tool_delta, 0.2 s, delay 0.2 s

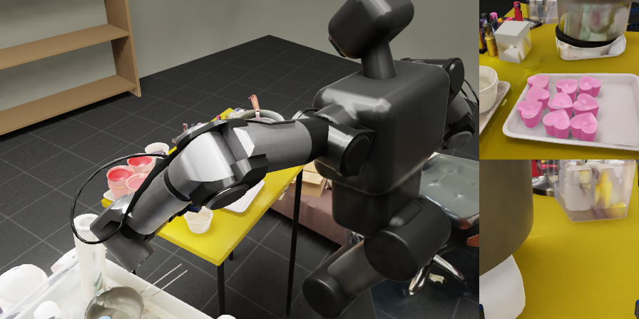R 173 814 1297, -79 29 54, 56 0 83, 88. L -147 680 874, 30 24 92, 95 0 -31, 99. Camera 843, 0 56 83, 100 0 0

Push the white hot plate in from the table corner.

R501512483501501500501 L500500500500500500501
